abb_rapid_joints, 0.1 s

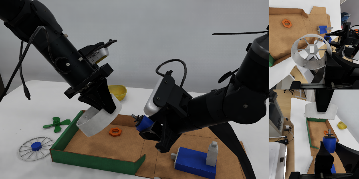R joints 33 104 -27 -37 -40 -9, 236 -21 134, 33 73 -60, 94 -20 27, 34. L joints -30 86 -41 -53 37 27, 214 62 192, 4 -61 -79, -29 -76 58, 7. Camera -167 -73 435, 88 18 -45, 20 -98 0
T_ROB_R: MoveAbsJ [33.1,103.9,-26.8,-37.4,-39.8,-9.2], vmax, fine, tool0;
T_ROB_R: g_MoveTo 33.8;
T_ROB_L: MoveAbsJ [-29.6,86.4,-40.6,-52.5,37.5,27.5], vmax, fine, tool0;
T_ROB_L: g_MoveTo 6.7;

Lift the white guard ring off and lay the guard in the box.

T_ROB_R: MoveAbsJ [32.4,92.9,-28.0,-45.5,-18.0,-5.8], vmax, fine, tool0;
T_ROB_R: g_MoveTo 0.0;
T_ROB_L: MoveAbsJ [-34.0,93.1,-50.7,-22.5,37.6,-8.7], vmax, fine, tool0;
T_ROB_L: g_MoveTo 0.0;
